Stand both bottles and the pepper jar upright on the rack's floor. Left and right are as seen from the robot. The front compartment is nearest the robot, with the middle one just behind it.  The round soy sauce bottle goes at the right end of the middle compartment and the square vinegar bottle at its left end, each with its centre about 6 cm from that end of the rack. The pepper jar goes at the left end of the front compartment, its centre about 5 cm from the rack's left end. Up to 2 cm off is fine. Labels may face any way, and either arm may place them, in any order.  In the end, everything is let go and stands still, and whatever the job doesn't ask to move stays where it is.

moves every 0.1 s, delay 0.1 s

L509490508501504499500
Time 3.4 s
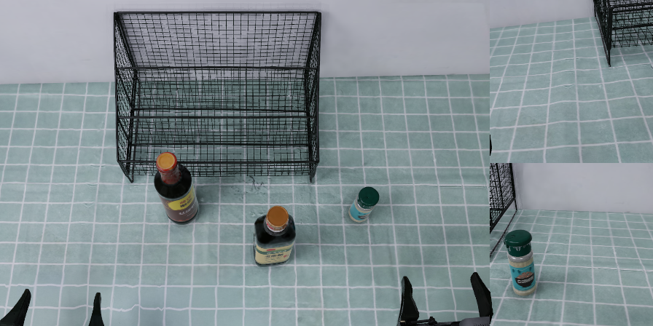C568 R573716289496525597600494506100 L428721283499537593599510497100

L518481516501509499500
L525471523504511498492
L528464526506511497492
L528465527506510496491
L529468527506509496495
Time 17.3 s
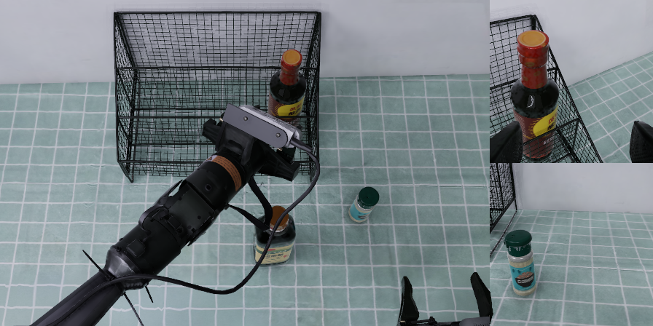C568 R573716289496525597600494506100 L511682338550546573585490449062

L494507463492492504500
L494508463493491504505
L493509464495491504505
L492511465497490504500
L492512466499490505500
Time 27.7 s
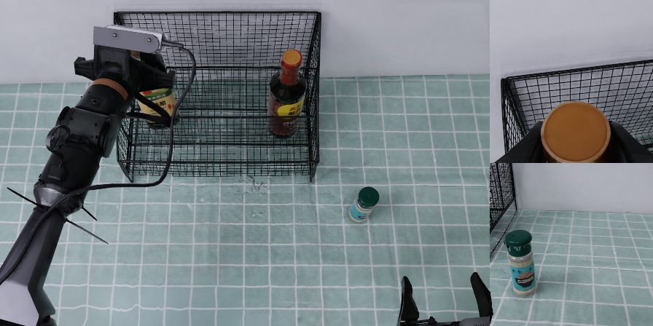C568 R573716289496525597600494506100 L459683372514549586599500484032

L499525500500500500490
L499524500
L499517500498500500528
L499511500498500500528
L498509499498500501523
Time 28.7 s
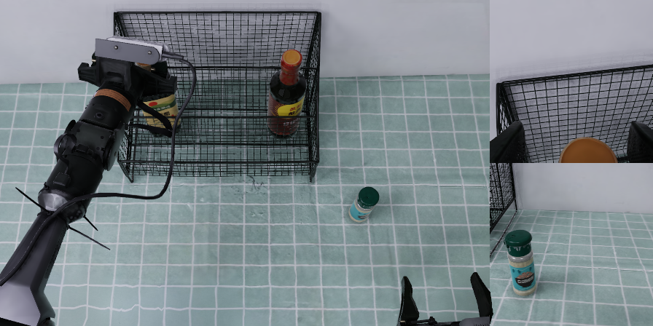C568 R573716289496525597600494506100 L459687373515542589599500483059

L493501478494499502500
L492477467
L492458460
L493457460
L493462462500501500500
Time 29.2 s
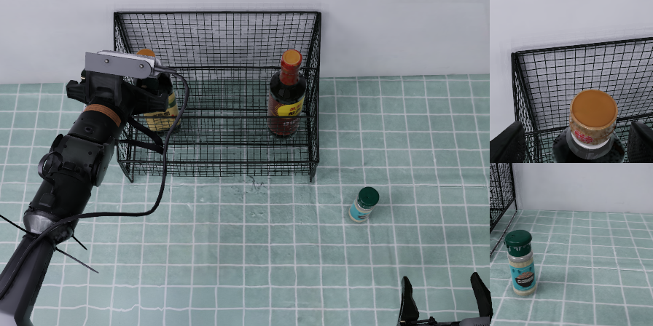C568 R573716289496525597600494506100 L456683362513548587599501485059

L497479475
L499492486
L500500495
L501501497
L501500497
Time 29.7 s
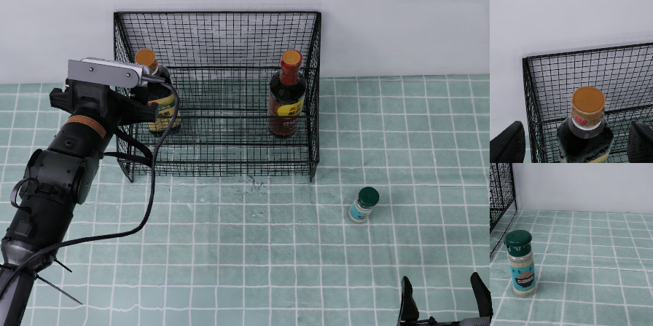C568 R573716289496525597600494506100 L455675355514548587599501484059

L501500498
L500499498
hold
hold
hold
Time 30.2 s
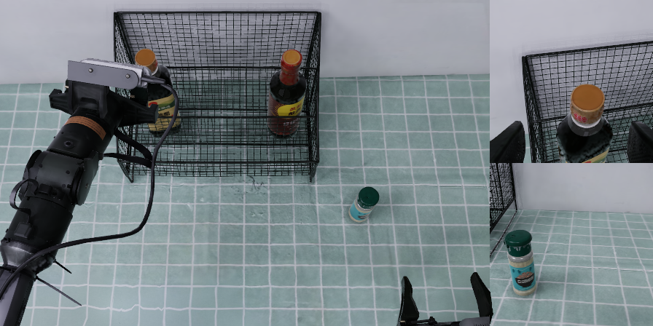C568 R573716289496525597600494506100 L455675355514548586599501484059

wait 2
R494497509498497500494 L490500491500498500500
R488494518495494501494 L481500483500496500500
R483492527494492501492 L473498477500495500500
R480489533495491501494 L467497475501493500500
R479493535496492501491 L466498474501492500500
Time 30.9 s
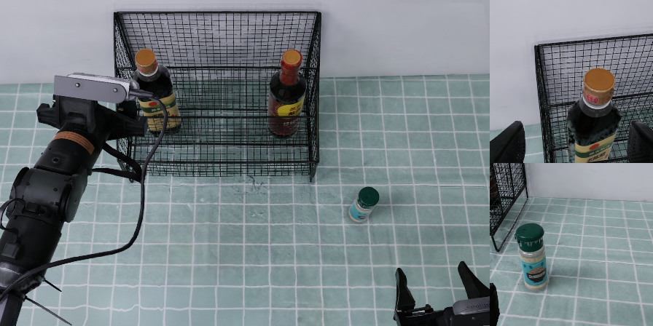C568 R570718293491533594599496511092 L451675349512549587599501486059

R479497535495493500494 L467499474501492500500
R480503534495494500491 L466498474501492500500
R481507533495495500494 L466498474501492500500
R487504523498497500500 L476499483500494500500
R490505520498497500494 L480500485500494500500
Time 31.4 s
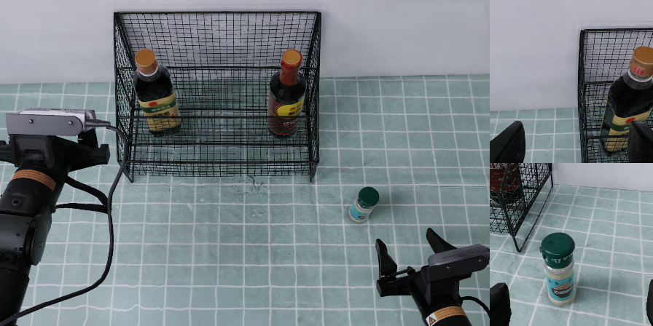C568 R561720307481543588598499522078 L437674337502547588600501497059

R490507518498497500494 L482500486500495500500
R489508518498497500500 L481500486500494500500
R491505515 L484500489500495500500
R493503513500498499500 L486500491500496500500
R494503511 L487500493500496500500
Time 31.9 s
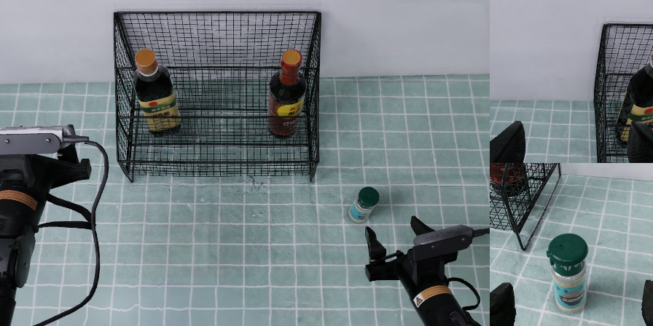C568 R558724312479547585597500524073 L431673331497547588600500503059

R494502510500498499500 L489500494500497501500
R495502510 L491500494500497500500
R496502509500499500500 L491501494
R495502509 L490501494500497501500
R495502509500499500500 L491501495500497501500
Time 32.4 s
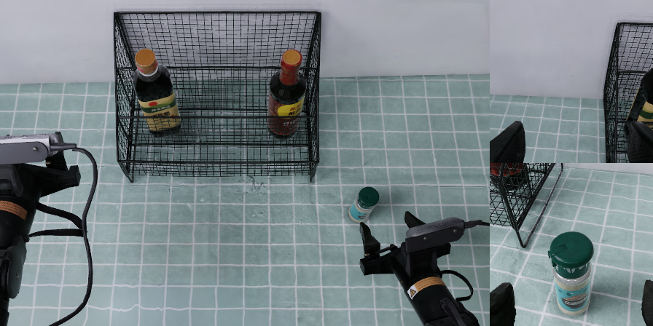C568 R556727315478550584597500525073 L427673328493547588600500507059

R496500507 L493500497
R497498505 L495500499
R498497504 L496500500
R498497504 L497500501
R499497504 L497501500
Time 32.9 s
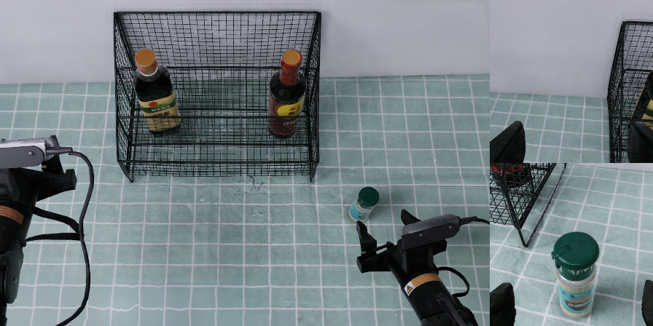C568 R555728316478551583597500526073 L426673327492546588600500509059

R499497504 L497500500
R499498503 L497500501
R499499502
hold
hold
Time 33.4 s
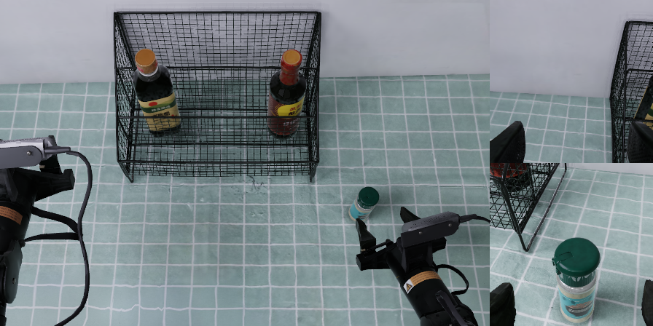C568 R555727317477550584597500526073 L425673327491547588600501510059

hold
hold
R498505509
R496510518
R494514525
R493515528
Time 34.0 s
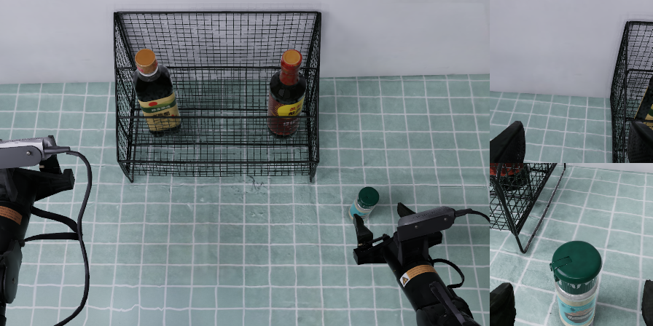C568 R554730320478551583597500526073 L425673327491547588600501510059

R493514527
R493512525
R495507515501499501460
R497503507501499501460
R498501501500499500460
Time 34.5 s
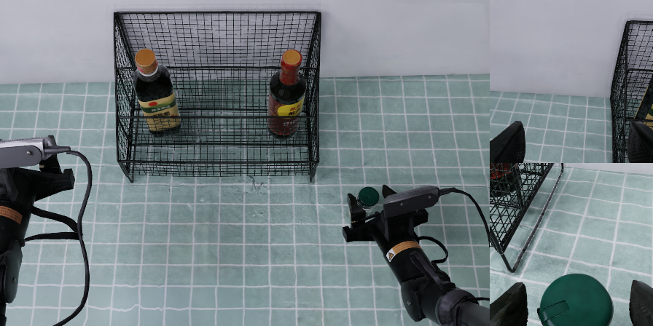C568 R552735330478550584597500526049 L425674327491547588600501510059

R498500500500499500460
R499500499500499500461
R499500499500499500461
hold
R498488500
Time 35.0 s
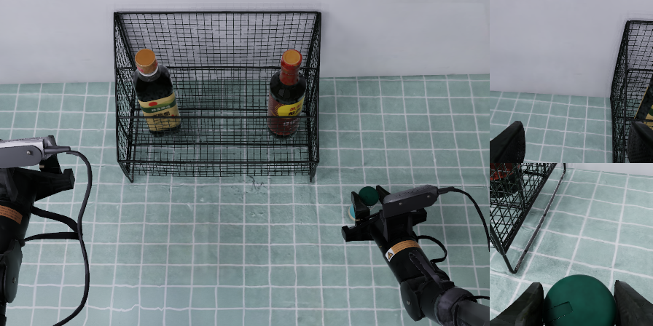C568 R551735330477550584596499526040 L425674327491547588600501510059

R498475500
R492459502500498500490
R486448503500496501490
R482449504500495501490
R480453503500495500490
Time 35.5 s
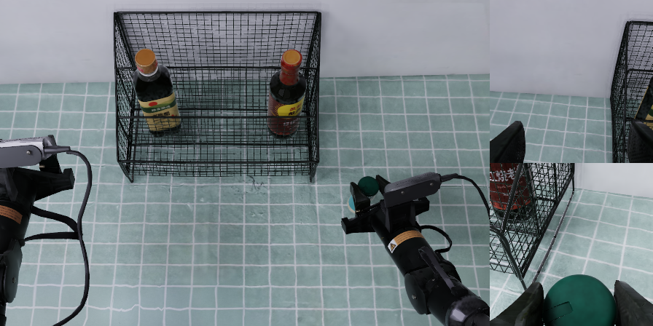C568 R549725331475550583596499529040 L425673327491547588600501510059

R486470501500496500490
R493484499
R499494498
R500495498
R500494499
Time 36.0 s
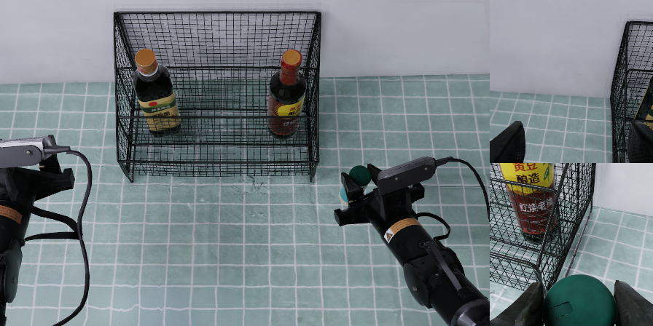C568 R544715332471550581594500534040 L425673327491547588600501510059

R500494499
R501496500
R501497500
hold
hold
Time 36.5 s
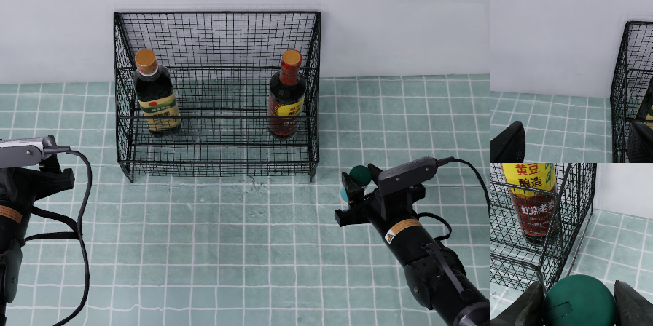C568 R544714331470550581594500534040 L425673327491547588600501510059

hold
hold
R490489503500498500490
R480479505500495500490
R472474507500493500490
R468475506500492500490
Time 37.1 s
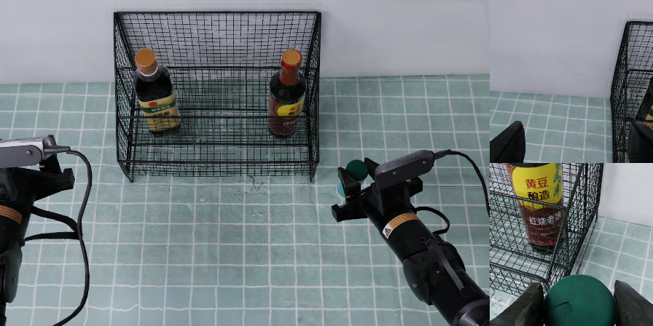C568 R542710332469550581593500536040 L425673327491547588600501510059

R465480506499492500490
R463485506498492500490
R461492507498492499490
R460496508498492499490
R460499508498492499490
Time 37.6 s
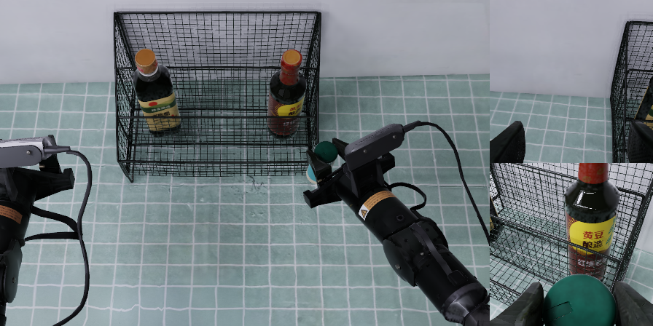C568 R526699336458548577588500547040 L425673327491547588600501510059

R459501508498492499490
R459503508498492499490
R459504508499492499490
R459505508499493499490
R458506509499493499490
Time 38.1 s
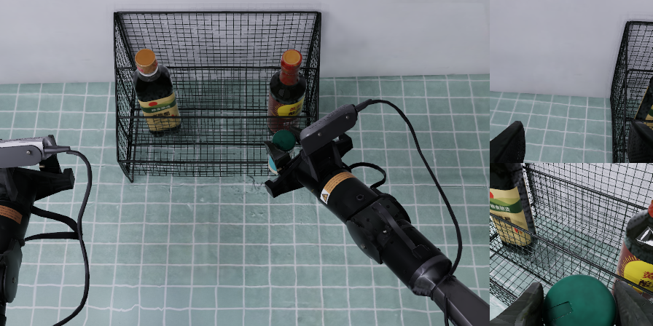C568 R510697339450548572582500557040 L425673327491547588600501510059

R458506509499493499490
R458506508499494499490
R459505508499494499490
R458505508499494500490
R458505508499494499490
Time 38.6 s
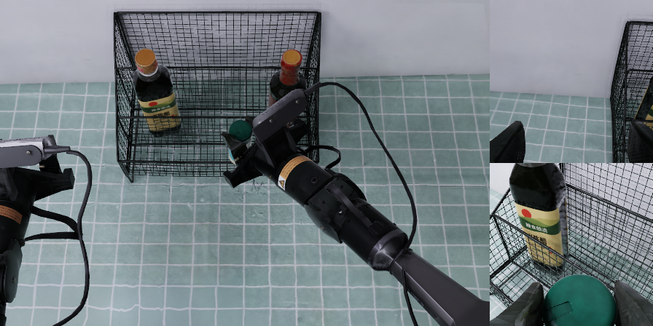C568 R493697343444548568577500564040 L425673327491547588600501510059

R458506508499494499490
R459506507498494500490
R459506507498495500490
R458505506498495500490
R458505506499495499490
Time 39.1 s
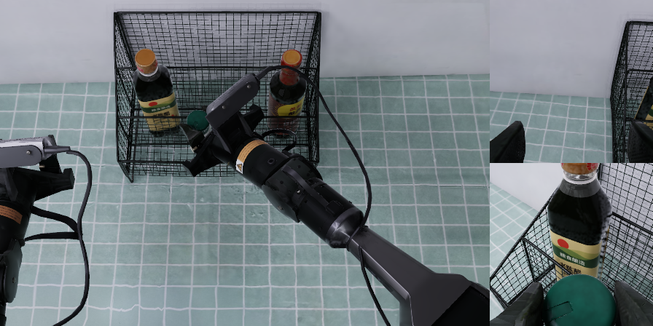C568 R476696347439548563572500570040 L425673327491547588600501510059

R458505507499495499490
R459505507499495499490
R461507506499495499490
R462507505499496499490
R469517504498497499490
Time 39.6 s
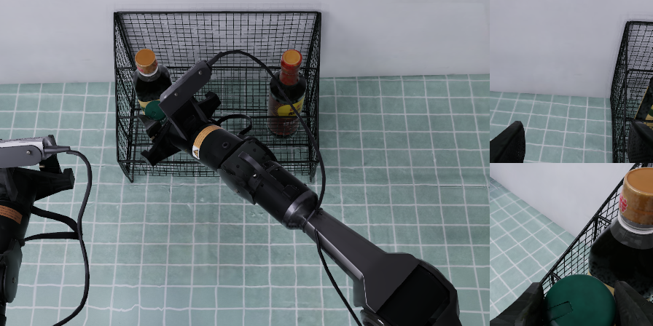C568 R460696350436548560568499574040 L425673327491547588600501510059

R475526502498497499490
R485536500
R491542500
R494543499
R495545499
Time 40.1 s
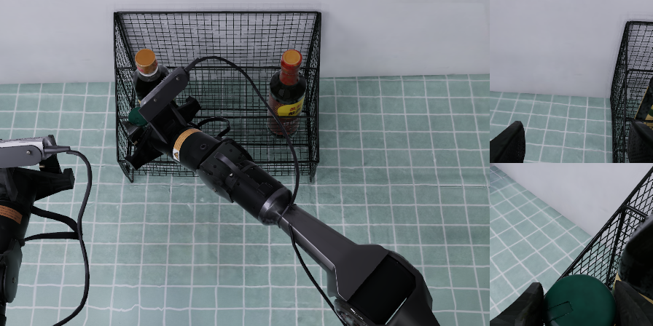C568 R453706352435550557566499575040 L425673327491547588600501510059

R495543498
R496539498
R496532498
R497525498
R497517498500500501514
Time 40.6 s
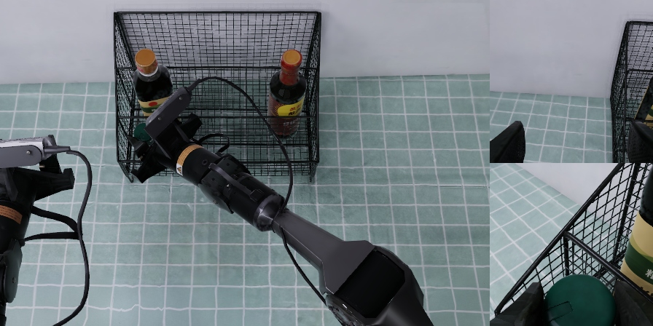C568 R453720352435550557566499576040 L425673327491547588600501510059

R497511498500500501514
R498507498499500501512
R498507498
R499509498
R500509498
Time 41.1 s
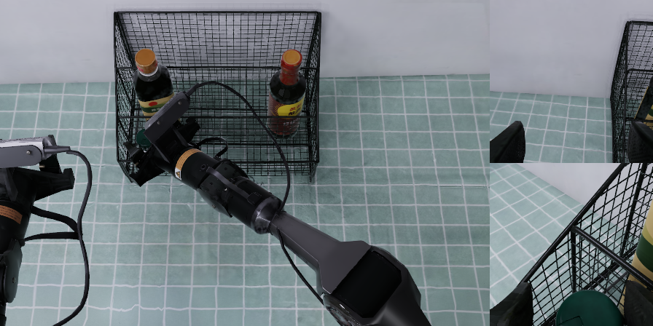C568 R452722351434548557565500576052 L425673327491547588600501510059

R500508498
R505497493
R511484488
R518465482
R523448479
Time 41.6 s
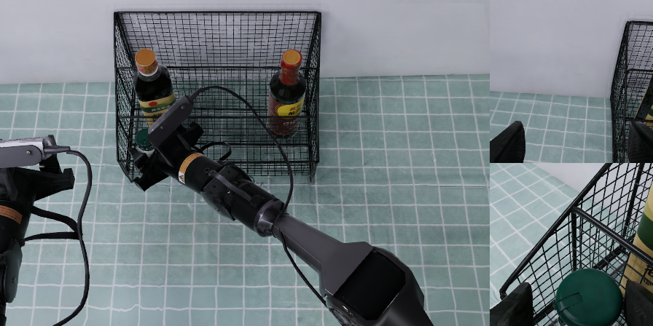C568 R454722349435551556565500576052 L425673327491547588600501510059

R523447479
R522452480
R515472486
R509487492
R504497496
